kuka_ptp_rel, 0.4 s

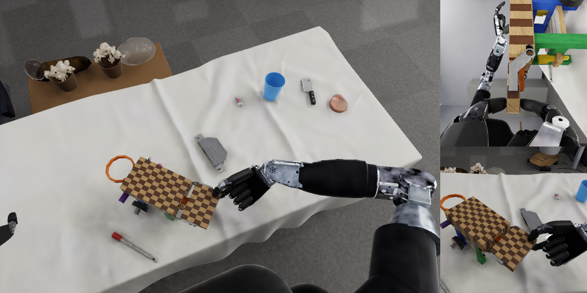R joints -47 -55 59 -103 -136 38 -18, 307 -76 120, -8 100 -1, 1 0 -100, 15, tips 27 23 142, 16 60 140, 2 26 75, -14 30 76, -32 34 79. L joints -49 81 -64 -82 3 20 29, 475 379 134, 80 -13 -59, 60 6 80, 69, tips -16 2 142, -7 93 137, 6 33 70, 22 35 69, 39 39 70. Camera 125 -7 764, 41 -18 -89, -39 -92 1

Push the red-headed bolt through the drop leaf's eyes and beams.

R: PTP_REL {A1 -0.66, A2 0.57, A3 1.00, A4 -0.87, A5 -1.58, A6 -4.33, A7 -1.64}
R: GRIP(0.0)
L: GRIP(76.5)
